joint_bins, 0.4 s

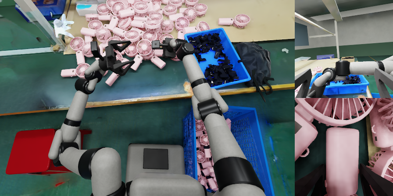R joints -56 -3 -18 -48 -43 12 -70, 689 -28 22, 34 33 -88, 93 0 36, 50. L joints -13 52 2 -117 75 1 -59, 486 132 259, 17 -90 40, -97 -21 -7, 89. Camera 124 47 678, 38 2 -93, 3 -100 -2

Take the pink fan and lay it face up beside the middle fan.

130 155 108 87 153 147 124 25 128 128 128 128 128 128 128 255
